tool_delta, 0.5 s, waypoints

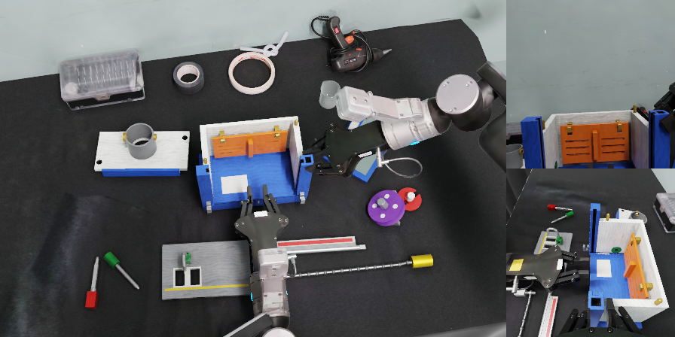R 93 939 439, -84 54 -9, -11 0 99, 18. L -2 1008 410, -12 -9 99, 99 1 12, 16. Camera 1110, 0 91 41, 100 0 0

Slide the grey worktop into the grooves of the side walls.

R500500500500500500492 L473378363495435500501
